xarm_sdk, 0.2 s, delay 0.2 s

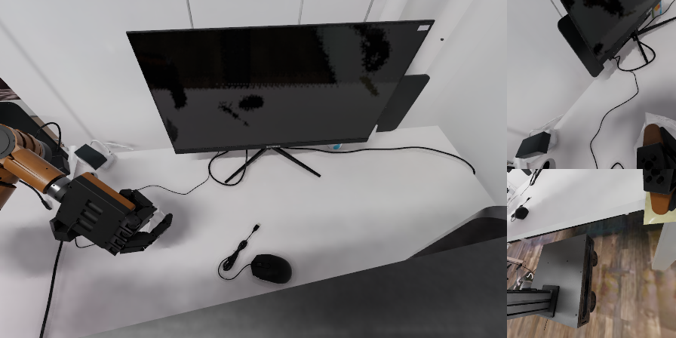R -29 -652 31, 53 36 -77, 55 55 63, 50, tips -93 -73 149, -103 -125 152, -79 -142 151, -37 -90 43, -19 -109 34. L 419 217 126, 66 -25 -71, -34 -94 2, 81, tips -93 67 154, -125 152 154, -100 170 150, -37 91 42, -19 109 35. Base. Head -12 55. Camera 96 -13 705, 56 -12 -82, -21 -98 0
right.set_servo_cartesian([-29.0, -652.2, 30.6, 140.7, 5.2, 130.7])
right.set_gripper_position(285)
right.move_thumb(-93.5, -73.0, 149.5)
right.move_index(-103.5, -124.6, 152.0)
right.move_middle(-78.9, -142.2, 150.8)
right.move_ring(-37.1, -90.3, 43.2)
right.move_little(-19.1, -109.0, 34.3)
left.set_servo_cartesian([419.2, 216.8, 126.3, 178.4, -44.6, -18.8])
left.set_gripper_position(455)
left.move_thumb(-93.3, 67.4, 154.4)
left.move_index(-124.6, 151.5, 153.6)
left.move_middle(-100.0, 170.4, 150.5)
left.move_ring(-37.3, 90.8, 41.9)
left.move_little(-18.5, 109.2, 35.1)
base.move(0.0, 0.0, 0.0)
head.move(-12.0, 55.0)

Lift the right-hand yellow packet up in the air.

right.set_servo_cartesian([-26.1, -643.7, 13.8, 118.9, 5.5, 114.0])
right.set_gripper_position(278)
right.move_thumb(-93.2, -72.6, 149.8)
right.move_index(-103.0, -124.0, 151.9)
right.move_middle(-78.6, -141.7, 150.7)
right.move_ring(-37.2, -90.4, 43.2)
right.move_little(-19.3, -109.2, 34.1)
left.set_servo_cartesian([419.3, 216.8, 126.2, 178.4, -44.5, -18.7])
left.set_gripper_position(451)
left.move_thumb(-93.1, 67.4, 154.4)
left.move_ring(-37.5, 91.0, 41.7)
left.move_little(-18.7, 109.4, 34.8)
base.move(0.0, -0.1, 0.0)
head.move(-11.9, 54.9)
